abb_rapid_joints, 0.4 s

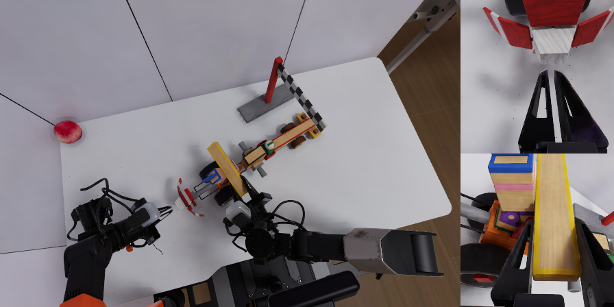R joints 71 111 -62 -28 -58 -9, 279 41 168, 95 21 -24, 30 -84 45, 31. L joints 8 89 -54 38 -49 75, 261 239 120, 26 -72 -64, -95 -32 -3, 6. Camera 177 86 823, 27 -7 -96, -26 -97 0
T_ROB_R: MoveAbsJ [71.4,110.7,-61.8,-27.6,-57.7,-9.3], vmax, fine, tool0;
T_ROB_R: g_MoveTo 31.3;
T_ROB_L: MoveAbsJ [8.4,89.4,-54.4,38.3,-49.5,75.1], vmax, fine, tool0;
T_ROB_L: g_MoveTo 5.9;

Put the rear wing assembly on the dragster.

T_ROB_R: MoveAbsJ [72.2,110.9,-62.9,-27.1,-58.5,-11.3], vmax, fine, tool0;
T_ROB_R: g_MoveTo 0.0;
T_ROB_L: MoveAbsJ [8.0,89.5,-54.2,38.4,-49.1,74.8], vmax, fine, tool0;
T_ROB_L: g_MoveTo 5.4;
